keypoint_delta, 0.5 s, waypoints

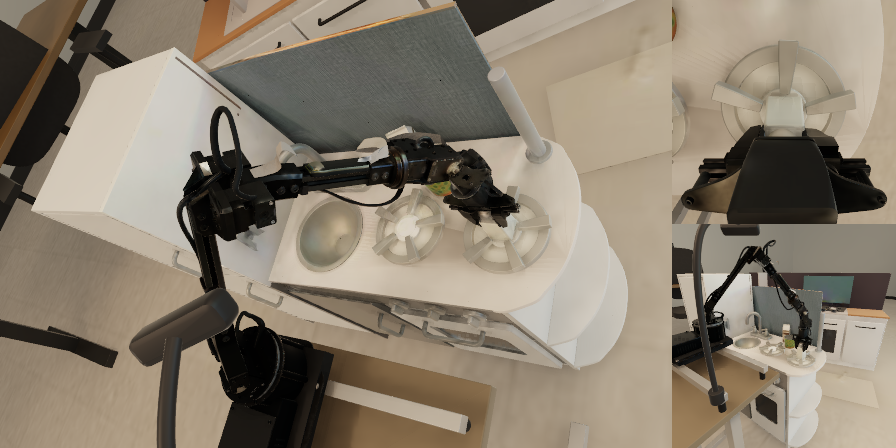R -174 632 348, -1 100 0, 93 1 -36, 31. Camera 700, -51 72 48, 82 58 0

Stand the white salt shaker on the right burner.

R500500499488501506514501496
